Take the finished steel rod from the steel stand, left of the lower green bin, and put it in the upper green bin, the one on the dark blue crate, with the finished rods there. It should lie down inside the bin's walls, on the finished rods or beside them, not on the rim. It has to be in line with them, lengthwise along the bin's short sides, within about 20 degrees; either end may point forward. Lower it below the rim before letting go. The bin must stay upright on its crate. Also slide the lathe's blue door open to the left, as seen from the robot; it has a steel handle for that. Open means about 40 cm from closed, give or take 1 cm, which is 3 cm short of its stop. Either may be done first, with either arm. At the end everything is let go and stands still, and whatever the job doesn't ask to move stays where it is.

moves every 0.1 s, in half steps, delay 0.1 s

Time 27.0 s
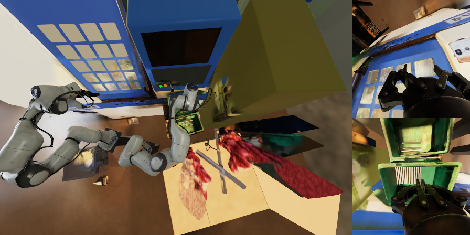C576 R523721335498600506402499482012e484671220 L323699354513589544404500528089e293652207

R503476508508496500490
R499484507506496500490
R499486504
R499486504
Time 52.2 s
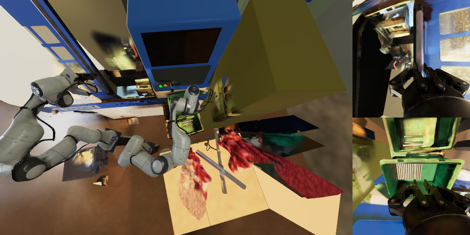C576 R524719337497599516402500481029e485675217 L340669379518564574402505519024e297641218

L453502493501496493490
L450502493501496493490
L450502493501496493490
L454502494501496493490
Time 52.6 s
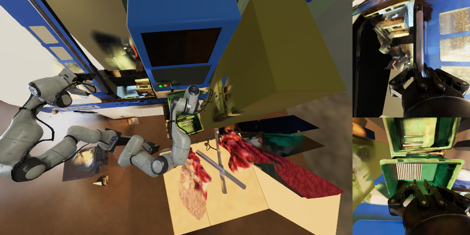C576 R524719337497599516402500481029e485675217 L338669379518564574402505519024e296642218

L460502494501496493490
L466502493501496493490
L470502495501496493490
L473502494501496493490
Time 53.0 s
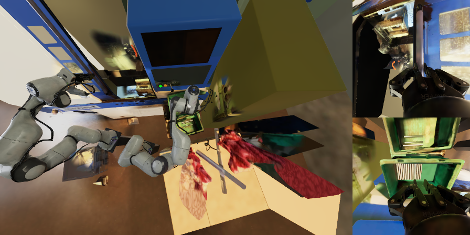C576 R524719337497599516402500481029e485675217 L336669378518564574402505519024e296642217

L473502494501496493490
L473502494501496493490
L473502494501496493490
L466502493501496493490
L460502494501496493490
L460502494501496493490
L460502494501496493490
L470502495501496493529
L480502495502496494529
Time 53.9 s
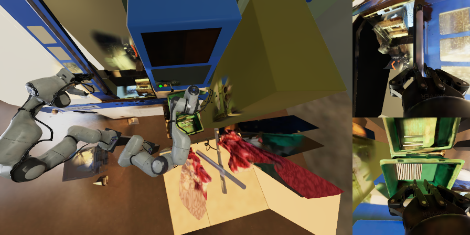C576 R524719337497599516402500481029e485675217 L335669378518564574402505519024e296642217

L489500498502496494529
L497500497502496494522
L498482482502498494510
L495468466502498494500
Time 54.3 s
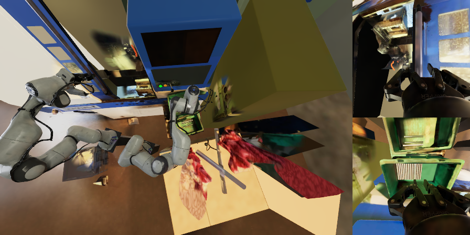C576 R524719337497599516402500481029e485675217 L334670379518565574402506518053e296643217

L490448443502498494500
L483430420502498494500
L482424412505498494500
L483428410505498494500
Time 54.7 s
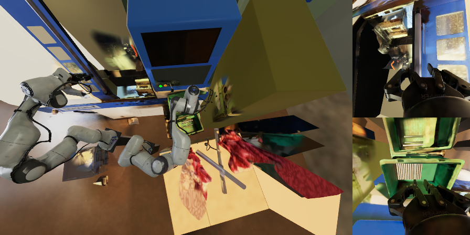C576 R524719337497599516402500481029e485675217 L333666375517565574402506518053e295645214

L489450428505498494500
L494470449502498494500
L498484466502498494500
L502492477502498494500
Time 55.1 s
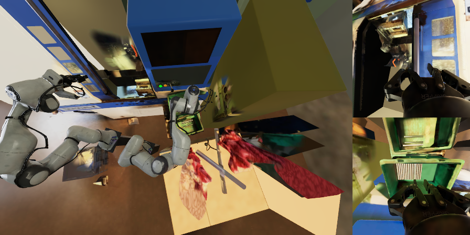C576 R524719337497599516402500481029e485675217 L331659368518564574402506518053e293651208

L502492480502498494500
L502492480502498494500
L502492480502498494500
L502492480502498494500
L502492480502498494500
L502492480502498494500
L502494480
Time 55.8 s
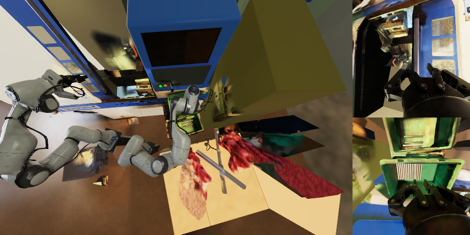C576 R524719337497599516402500481029e485675217 L331658367518564575402506518053e293652207

L501500484
L501504490
L501506496
L501508499
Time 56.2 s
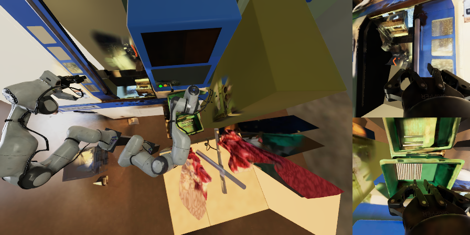C576 R524719337497599516402500481029e485675217 L331657365518563576402507517053e294653206

L503506500
L503506500
L503506500
L503506500
L503506500
L503504500
hold
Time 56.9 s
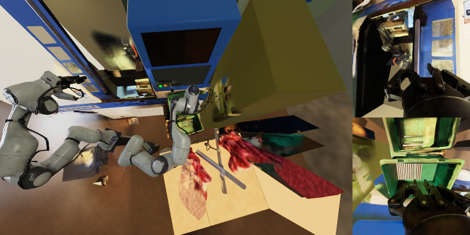C576 R524719337497599516402500481029e485675217 L331658365518563575402508517053e294653205

hold
hold
hold
hold
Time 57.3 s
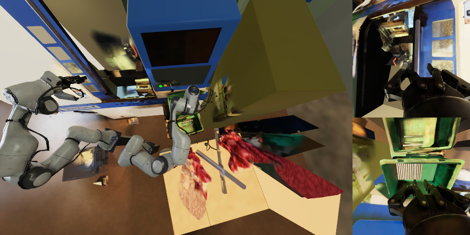C576 R524719337497599516402500481029e485675217 L331658365518563575402508517053e294653205

hold
hold
hold
hold
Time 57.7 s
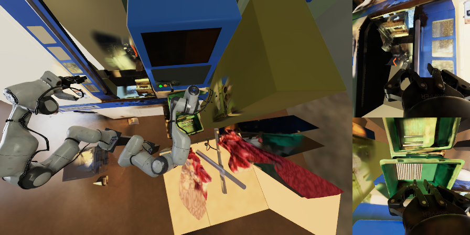C576 R524719337497599516402500481029e485675217 L331658365518563575402508517053e294653205

hold
hold
hold
hold
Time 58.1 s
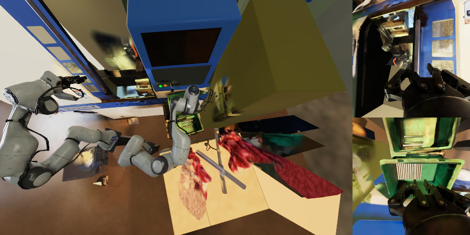C576 R524719337497599516402500481029e485675217 L331658365518563575402508517053e294653205

done
